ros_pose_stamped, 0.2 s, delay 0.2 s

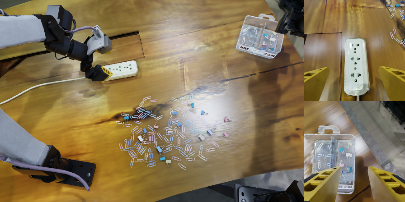R 546 -374 85, 47 -11 -88, -24 -97 -1, 49. L 374 240 64, 20 -63 -75, -95 -31 1, 94. Camera 48 -1 563, 36 12 -92, 15 -99 -7
right_pose: {position: {x: 0.5457, y: -0.3741, z: 0.0849}, orientation: {x: 0.961, y: -0.120, z: 0.247, w: 0.028}}
right_gripper: {position: 0.0487}
left_pose: {position: {x: 0.3741, y: 0.2404, z: 0.0637}, orientation: {x: 0.759, y: -0.546, z: 0.284, w: 0.213}}
left_gripper: {position: 0.0940}

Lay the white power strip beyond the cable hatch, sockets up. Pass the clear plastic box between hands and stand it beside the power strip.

right_pose: {position: {x: 0.5501, y: -0.3742, z: 0.0626}, orientation: {x: 0.960, y: -0.123, z: 0.250, w: 0.028}}
right_gripper: {position: 0.0491}
left_pose: {position: {x: 0.3754, y: 0.2293, z: 0.0412}, orientation: {x: 0.758, y: -0.547, z: 0.286, w: 0.212}}
